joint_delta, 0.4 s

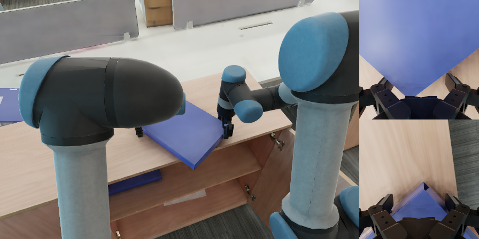R joints -185 -65 124 -149 -90 97, 493 -161 427, 0 0 -100, -98 21 0, 85. L joints -201 -53 102 -138 -90 81, 621 155 424, 0 0 -100, -98 21 1, 85. Camera -65 233 1263, 61 -22 -76, -35 -94 0

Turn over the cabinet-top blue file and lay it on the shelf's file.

R494509482509500440500 L497475540479501440500
